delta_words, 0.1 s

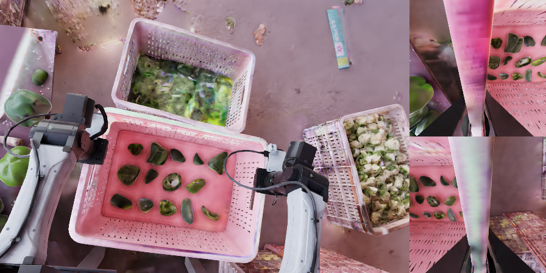R 331 743 3, 1 100 0, 99 -1 -16, 16. L -163 748 83, 2 100 -1, 99 -2 -16, 16. Camera 850, 20 96 18, 98 -20 0

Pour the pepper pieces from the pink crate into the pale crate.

R left 14 up 83 near 14 tipaway 5 tipright 3 close 16 L left 11 up 69 near 10 tipaway 6 tipright 2 close 16
